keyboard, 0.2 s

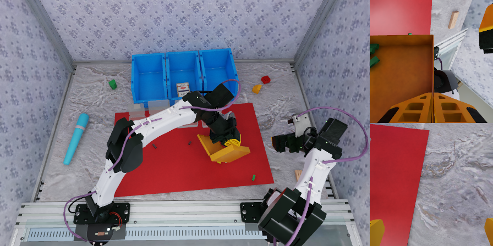R 377 807 415, -16 72 67, 97 -1 24, 94. L 175 774 367, 67 63 -39, 72 -68 15, 2. Camera 950, -1 86 50, 100 1 0

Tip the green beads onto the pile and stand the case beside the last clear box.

R> x1 L> d3 r2 w15 k7 q4 j1 x2
